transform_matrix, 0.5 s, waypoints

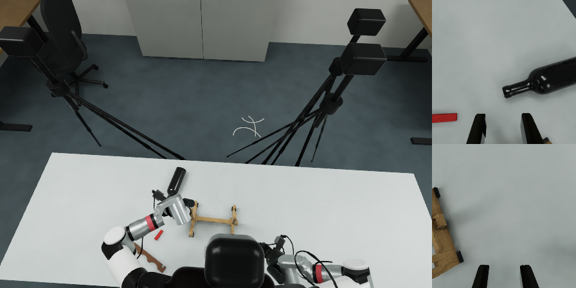R 221 -211 77, 55 14 -83, -44 -79 -43, 31. L 392 310 165, 40 56 -73, 87 -49 10, 32. Camera 72 29 1395, 50 2 -87, 7 -100 1
right matrix: 0.711 -0.443 0.547 0.221 -0.599 -0.788 0.141 -0.211 0.369 -0.428 -0.825 0.077; gripper: 0.031
left matrix: 0.300 0.866 0.401 0.392 0.670 -0.490 0.558 0.310 0.679 0.101 -0.727 0.165; gripper: 0.032

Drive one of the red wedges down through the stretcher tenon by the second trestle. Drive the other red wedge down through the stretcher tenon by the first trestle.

right matrix: 0.613 0.153 0.775 0.135 -0.058 -0.970 0.237 -0.276 0.788 -0.190 -0.585 0.066
left matrix: 0.500 0.314 0.807 0.297 0.233 -0.946 0.224 0.355 0.834 0.076 -0.546 0.124; gripper: 0.031
